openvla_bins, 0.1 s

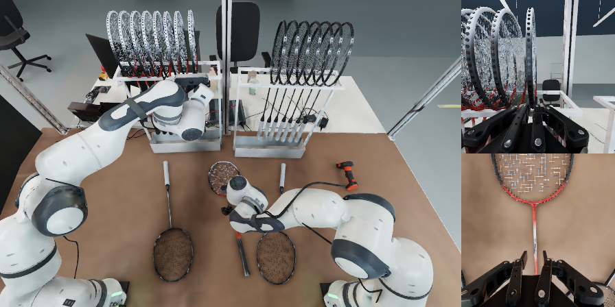R 20 323 1076, -2 59 81, 97 -16 15, 41. L -153 -351 879, -6 -82 56, 100 -4 5, 10. Camera 1116, 3 -58 -81

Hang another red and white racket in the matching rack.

128 128 128 128 128 128 115 128 128 128 128 128 128 0
